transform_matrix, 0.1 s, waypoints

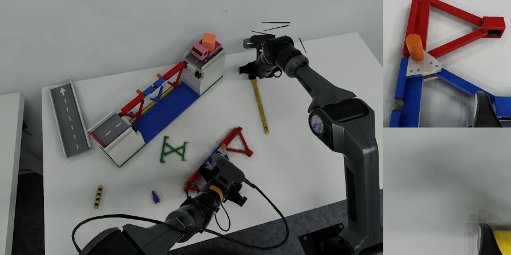R 561 -295 21, 33 -4 -94, -14 -99 0, 29. L 258 -109 22, 44 -64 -63, -83 -56 0, 37. Camera 98 54 740, 41 -11 -90, -26 -97 0
right matrix: 0.933 -0.143 0.329 0.561 -0.136 -0.990 -0.044 -0.295 0.332 -0.003 -0.943 0.021; gripper: 0.029
left matrix: 0.357 -0.825 0.437 0.258 -0.517 -0.564 -0.644 -0.109 0.778 0.004 -0.628 0.022; gripper: 0.037

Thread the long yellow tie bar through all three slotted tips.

right matrix: 0.932 -0.142 0.333 0.561 -0.131 -0.990 -0.055 -0.292 0.337 0.007 -0.941 0.013; gripper: 0.030
left matrix: 0.364 -0.819 0.444 0.260 -0.504 -0.574 -0.645 -0.109 0.783 0.011 -0.622 0.021
